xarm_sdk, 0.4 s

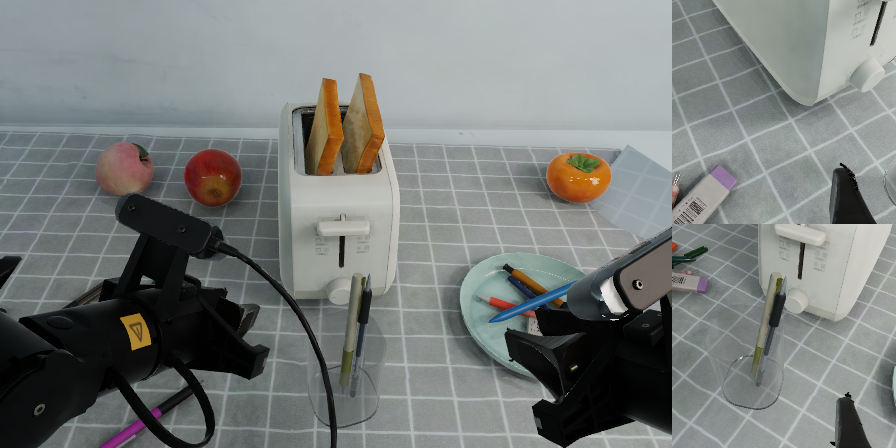R 261 -130 195, 71 44 -55, 53 -84 2, 27. L 331 106 139, 69 -39 -60, -49 -87 1, 28. Camera 16 29 525, 74 -3 -67, -1 -100 3
right.set_servo_cartesian([260.7, -130.1, 195.5, 177.8, -56.9, 34.1])
right.set_gripper_position(232)
left.set_servo_cartesian([330.7, 106.0, 138.5, 179.2, -52.8, -28.5])
left.set_gripper_position(237)

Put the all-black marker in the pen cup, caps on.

right.set_servo_cartesian([260.8, -130.0, 195.5, 178.0, -56.9, 34.0])
right.set_gripper_position(239)
left.set_servo_cartesian([343.0, 160.2, 133.0, 183.2, -42.4, -25.9])
left.set_gripper_position(232)
